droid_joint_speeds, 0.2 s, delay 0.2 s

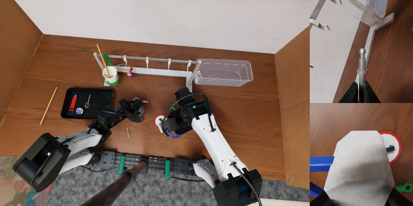R joints 26 74 57 -69 -15 -97, 178 -124 147, -5 26 -97, 85 51 9, 41. L joints -30 75 10 51 15 59, 278 46 152, 70 -68 -21, -51 -27 -81, 5. Camera 17 -44 871, 34 2 -94, 10 -100 1

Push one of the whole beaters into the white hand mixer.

[0.00, 0.00, 0.00, 0.00, 0.01, 0.00, 1.00, -0.08, 0.55, 0.41, 0.15, 0.79, 0.97, 1.00]
